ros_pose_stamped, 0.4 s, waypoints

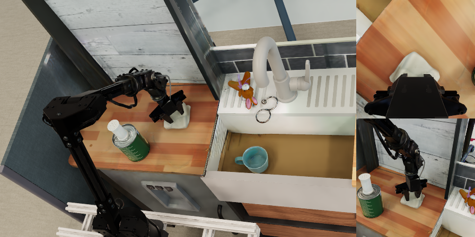R 322 46 19, 2 0 -100, -79 62 -1, 25. Camera -145 -514 875, 41 49 -77, 32 -87 -38
pose: {position: {x: 0.3223, y: 0.0460, z: 0.0189}, orientation: {x: -0.437, y: 0.899, z: -0.003, w: 0.009}}
gripper: {position: 0.0249}

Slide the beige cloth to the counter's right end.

pose: {position: {x: 0.3154, y: -0.0123, z: 0.0167}, orientation: {x: -0.420, y: 0.908, z: 0.002, w: 0.001}}
gripper: {position: 0.0239}
